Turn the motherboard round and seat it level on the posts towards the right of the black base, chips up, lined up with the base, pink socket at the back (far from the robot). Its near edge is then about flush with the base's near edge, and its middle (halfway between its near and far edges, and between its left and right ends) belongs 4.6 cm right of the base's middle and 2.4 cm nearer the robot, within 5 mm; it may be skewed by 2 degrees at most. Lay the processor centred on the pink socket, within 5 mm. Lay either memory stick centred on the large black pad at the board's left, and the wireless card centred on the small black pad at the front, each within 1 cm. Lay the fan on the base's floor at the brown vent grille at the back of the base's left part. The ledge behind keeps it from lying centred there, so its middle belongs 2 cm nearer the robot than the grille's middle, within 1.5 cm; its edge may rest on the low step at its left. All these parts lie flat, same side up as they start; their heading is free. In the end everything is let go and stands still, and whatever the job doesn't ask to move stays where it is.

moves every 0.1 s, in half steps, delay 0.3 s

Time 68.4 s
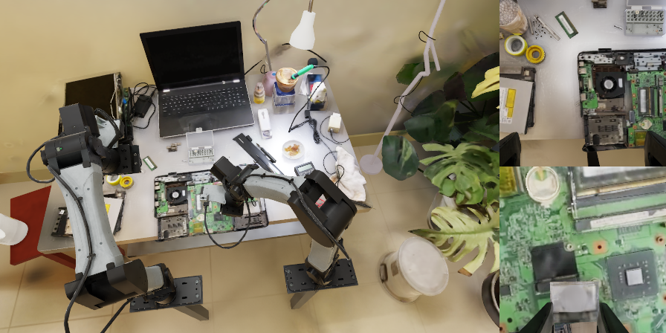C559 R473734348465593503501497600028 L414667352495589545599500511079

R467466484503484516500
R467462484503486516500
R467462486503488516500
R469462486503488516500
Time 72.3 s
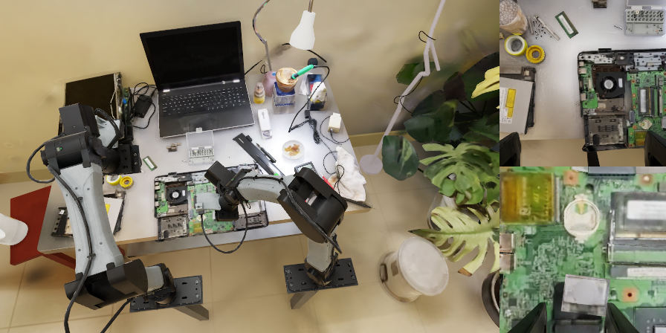C559 R468736344460592497486497599036 L414667352495589545599500511079

R492378531503572510507
R493390539498590506507
R501404542494600502513
R503406544494606500509
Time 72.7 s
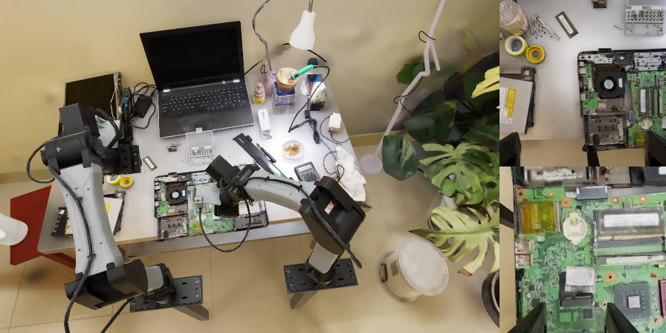C559 R468721344456590504497494600037 L414667352495589545599500511079

R503404546496610502513
R501408548498612502509
R503426546498606502505
R503436544500600502500
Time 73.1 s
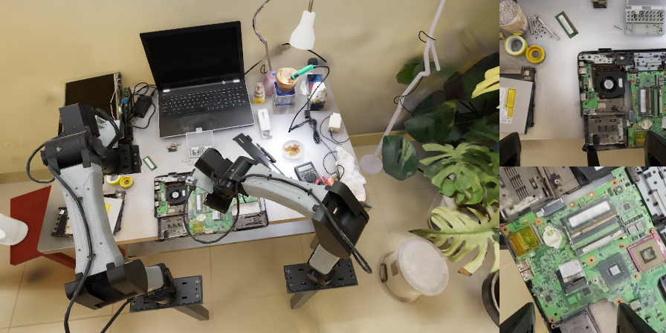C559 R468708347464592517539498592052 L414667352495589545599500511079

R505444540502586504500
R502448536504574506500
R502458530506558506500
R500466526508544505500
